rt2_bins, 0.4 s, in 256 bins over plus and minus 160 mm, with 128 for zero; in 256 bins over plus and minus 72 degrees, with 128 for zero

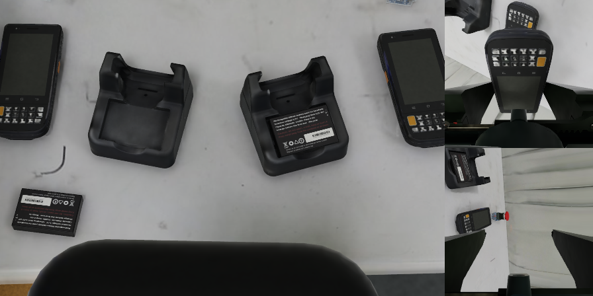R 349 -222 219, 92 33 -23, 25 -4 97, 83. L 535 312 149, 50 -33 -80, -15 88 -46, 69. Camera -9 4 849, 50 1 -87, 2 -100 0

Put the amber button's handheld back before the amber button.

0 128 128 128 128 128 128 1 143 155 110 149 130 121 168
